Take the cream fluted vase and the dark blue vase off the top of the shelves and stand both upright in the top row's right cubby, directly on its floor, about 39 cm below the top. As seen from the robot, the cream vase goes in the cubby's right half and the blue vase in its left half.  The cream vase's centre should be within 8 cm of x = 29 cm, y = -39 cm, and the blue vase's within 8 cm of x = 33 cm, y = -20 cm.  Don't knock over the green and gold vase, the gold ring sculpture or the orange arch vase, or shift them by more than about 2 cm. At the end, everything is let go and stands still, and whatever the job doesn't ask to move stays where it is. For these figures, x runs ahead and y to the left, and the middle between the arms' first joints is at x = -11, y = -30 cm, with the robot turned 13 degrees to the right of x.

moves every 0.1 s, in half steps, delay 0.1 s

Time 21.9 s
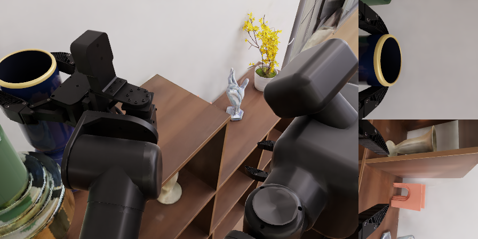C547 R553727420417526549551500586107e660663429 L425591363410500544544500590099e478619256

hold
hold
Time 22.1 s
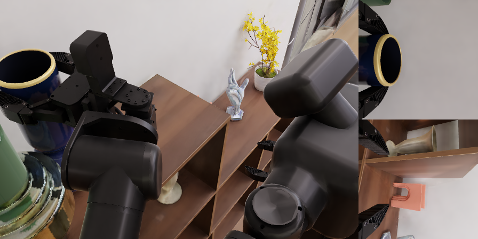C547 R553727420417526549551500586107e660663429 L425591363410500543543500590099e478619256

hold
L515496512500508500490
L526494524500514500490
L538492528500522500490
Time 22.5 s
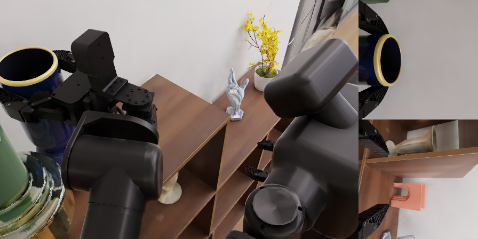C547 R553727420417526549551500586107e660663429 L427590366412500548548500588099e479618255

L544492529500528500490
L550494521500532500490
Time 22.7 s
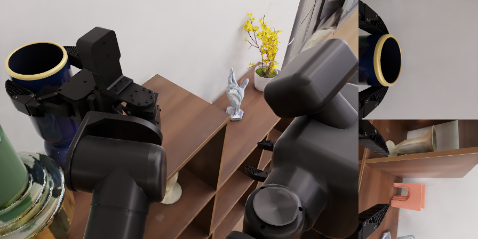C547 R553727420417526549551500586107e660663429 L432590369418500557557500582099e481618253

L555496518500536500490
L562498509500538500490
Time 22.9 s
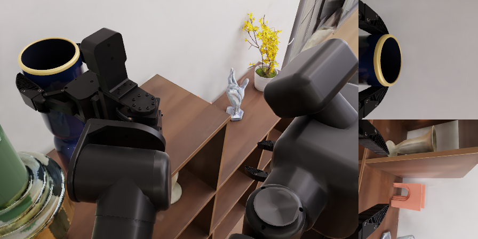C547 R553727420417526549551500586107e660663429 L437589371425500566566500575099e485617250

L565498503499542498490
L566502497499542498490
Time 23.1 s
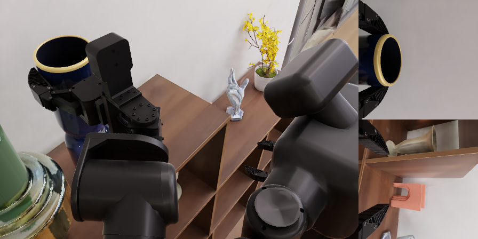C547 R553727420417526549551500586107e660663429 L447589373440500580580500560099e494617244

L566502493501542497490
L570502488501542497490
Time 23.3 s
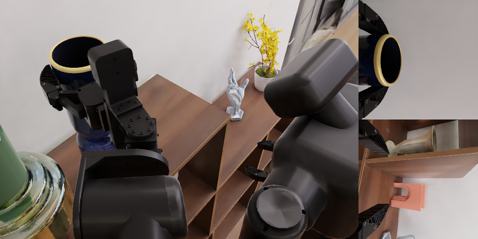C547 R553727420417526549551500586107e660663429 L454589373454500589589501546099e501618240

L572500484501542497490
L574496478502540499490
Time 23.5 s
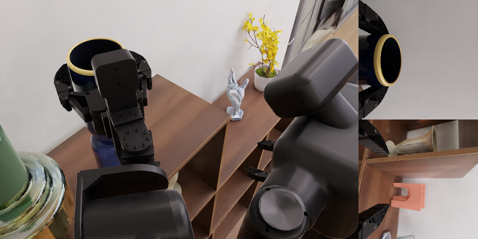C547 R553727420417526549551500586107e660663429 L463589372469500595595501531099e506619237

L577496476501542497490
L582494473501542497490
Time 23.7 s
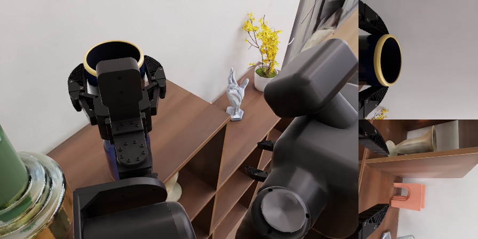C547 R553727420417526549551500586107e660663429 L473589370485501599599501515099e510621236

L586492468502542496490
L591494465502542496490
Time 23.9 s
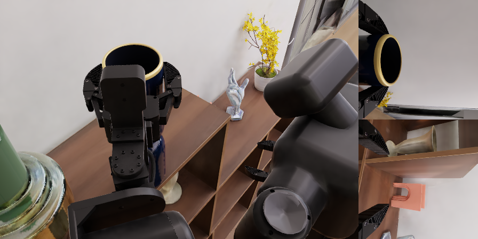C547 R553727420417526549551500586107e660663429 L480589368497501600600501503099e512623235

L591496465502544496490
L586500468502542496490e500524500
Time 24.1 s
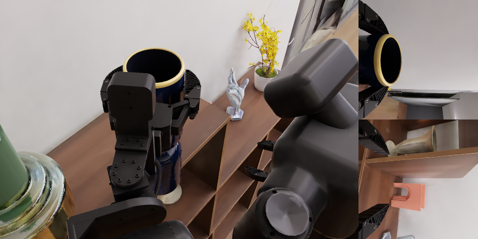C547 R553727420417526549551500586107e660663429 L493589364518501598598502482099e514626234

L578504471501538495490
L565514476501532495490
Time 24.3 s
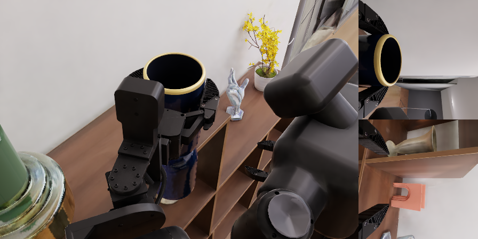C547 R553727420417526549551500586107e660663429 L502590361532501595595501468099e515628234

L553522484500528496490
L540532492501526497490
